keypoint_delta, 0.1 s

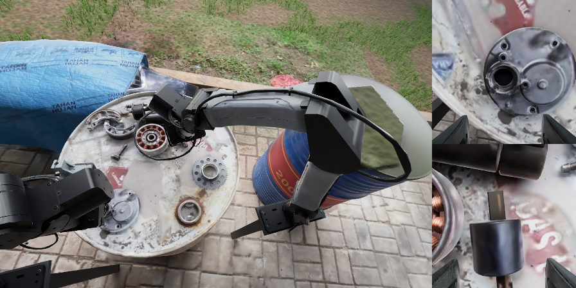R -41 548 337, -17 91 38, 91 0 40, 62. L -233 512 89, -4 97 24, 99 1 14, 54. Camera 613, 11 87 49, 99 -12 0

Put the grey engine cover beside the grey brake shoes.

R514476480504504496503502497 L500500500504500501495500500
